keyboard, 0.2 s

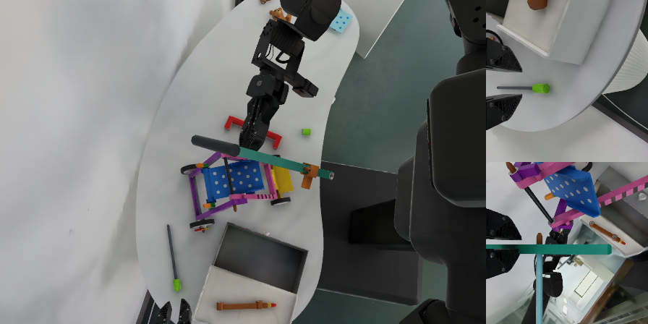R 15 656 191, -32 21 -92, 55 -75 -36, 12. L -166 858 -160, -10 87 48, -98 0 -19, 30. Camera 963, 0 97 24, 100 0 0

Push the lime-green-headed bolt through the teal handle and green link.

R> x12 L> a1 f6 s1
